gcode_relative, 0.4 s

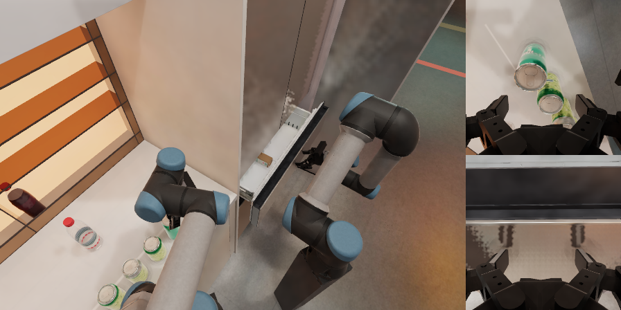R 511 -493 156, 70 43 -58, 52 -85 0, 85. L 317 244 467, -3 25 -97, -99 -11 1, 85. Camera -126 198 1313, 55 -25 -79, -41 -91 0

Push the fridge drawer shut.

T1 G91 G1 X19.4 Y12.0 Z0.0 A0.0 B0.0 C0.0 S85.0
T2 G91 G1 X-6.1 Y-0.8 Z11.5 A3.5 B0.5 C0.0 S85.0
